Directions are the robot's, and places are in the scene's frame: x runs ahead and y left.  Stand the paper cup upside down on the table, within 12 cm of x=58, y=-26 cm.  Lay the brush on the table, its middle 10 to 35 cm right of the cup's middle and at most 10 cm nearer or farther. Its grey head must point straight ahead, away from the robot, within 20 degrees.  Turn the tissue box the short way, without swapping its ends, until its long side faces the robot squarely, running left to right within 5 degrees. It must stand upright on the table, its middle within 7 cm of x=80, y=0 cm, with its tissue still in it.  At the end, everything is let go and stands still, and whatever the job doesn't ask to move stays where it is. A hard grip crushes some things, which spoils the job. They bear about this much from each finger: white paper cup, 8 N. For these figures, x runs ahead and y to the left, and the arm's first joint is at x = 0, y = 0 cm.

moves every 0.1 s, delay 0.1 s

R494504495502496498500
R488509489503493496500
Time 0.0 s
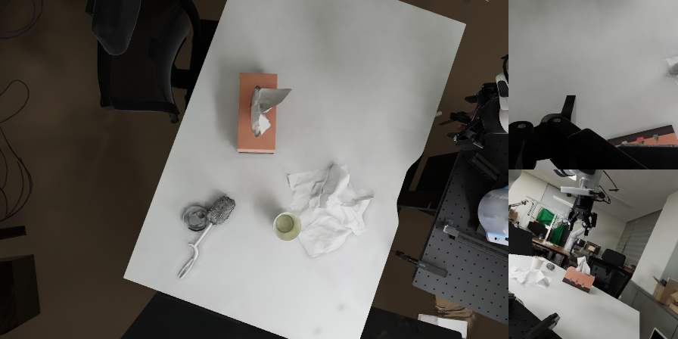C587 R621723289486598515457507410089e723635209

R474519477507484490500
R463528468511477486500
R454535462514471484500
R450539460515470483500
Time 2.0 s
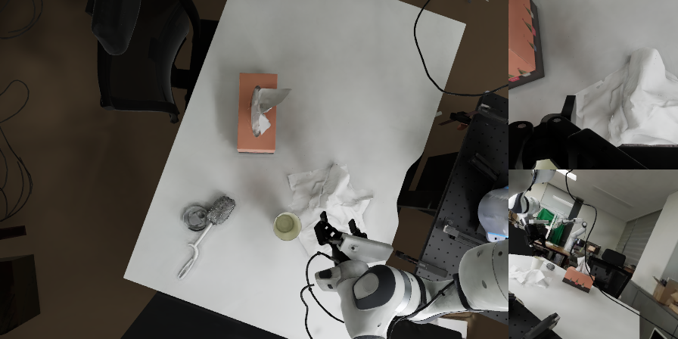C587 R557769229494568573593530480089e636641225

R438537458515470481500
R438537458516470481500
R445533464514474484500
R451528470513478486500
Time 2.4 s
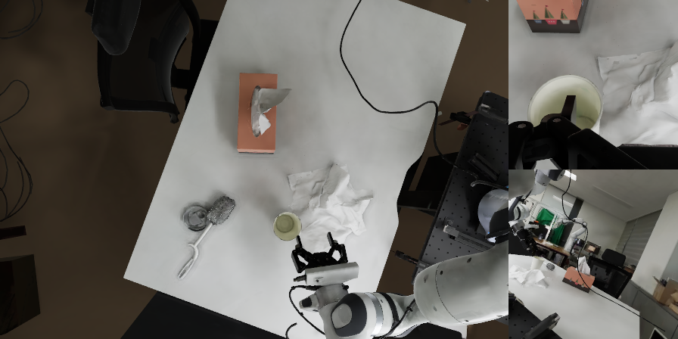C587 R541780216481560578598512515089e621657218

R465517483509487491500
R476507493505493495500
R484499499503497498500
R488495502502498499500
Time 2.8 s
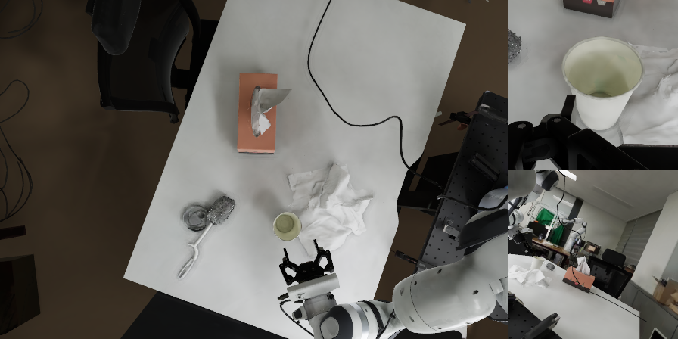C587 R534787209476556579596501529089e616667213

R491494502
R493495502
R495496502
R497498501
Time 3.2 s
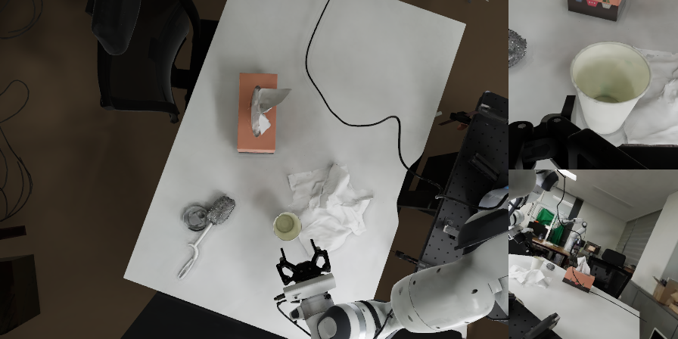C587 R531786210475555580596500530089e615668213

hold
hold
hold
hold
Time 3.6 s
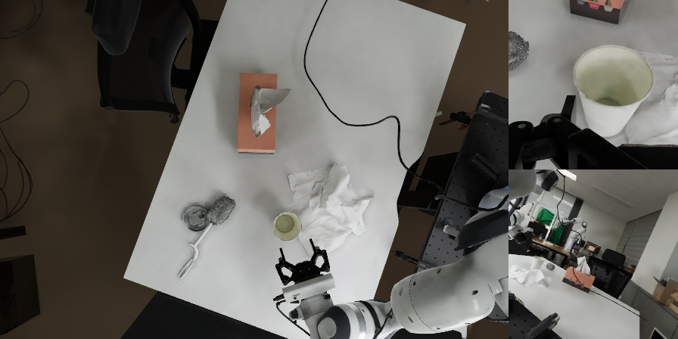C587 R531785210475555580595500530089e615668212

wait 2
R500506500502500501500
R499511499503500501500
R497523499507501502500
R496533498509501504500
R494537502509501504500
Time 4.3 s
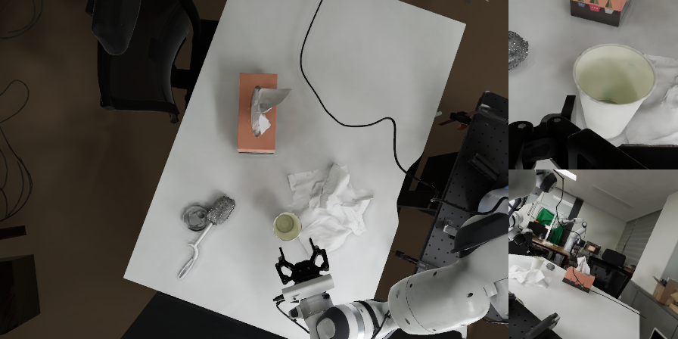C587 R531788210474551582595498531089e614672210

R493538506508501505500
R491532514505502504500
R489525521503502504500
R488518525500502503500
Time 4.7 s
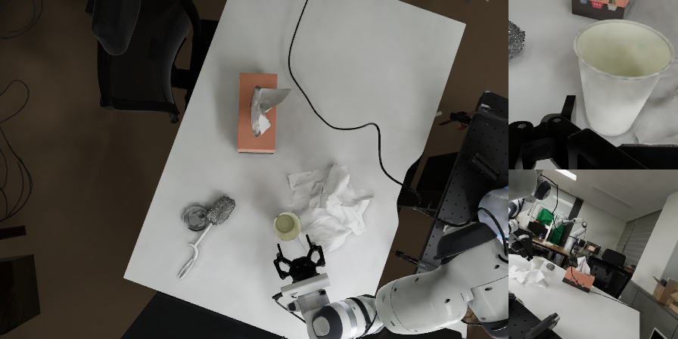C587 R529798212472543586595497532089e611682206

R489515526499502503500
R491513522497501502500
R492512519496501502500
R494510516496501502500
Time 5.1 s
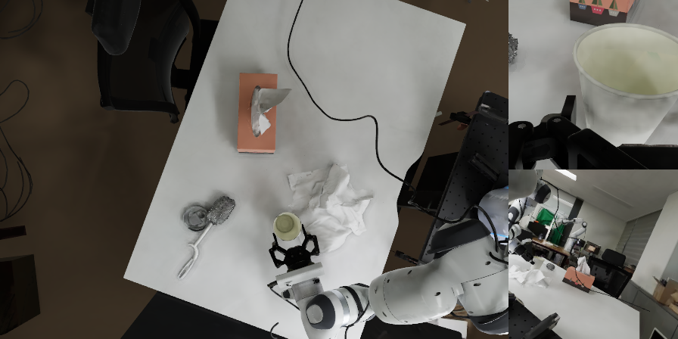C587 R526802220473540588595498531089e610686207

R494508514496501501500
R496507511496501501500
R496507509496500501500
R498507506496500501500
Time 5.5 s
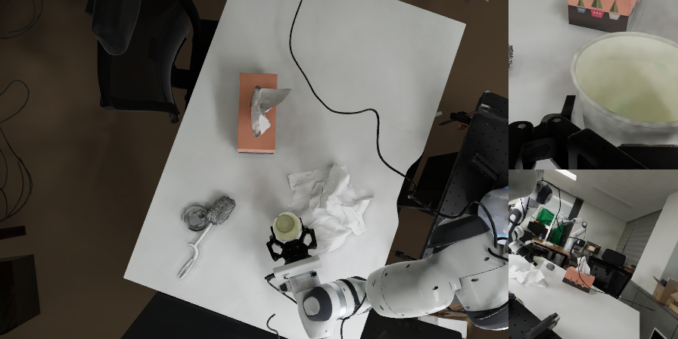C587 R525802225473540588595498530089e609687209

R499507503496500501500
R500507501496500501500
R500507501496500501500
R501507501496500501500
R501507501496500501500
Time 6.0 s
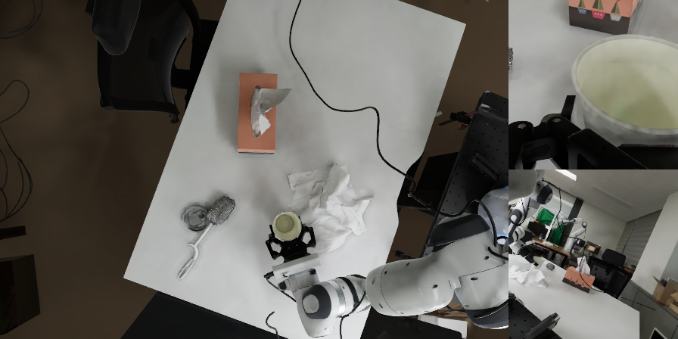C587 R524802226473540588595498530089e609687209

R501505501497500501500
R502504501
R503502500
R503501499
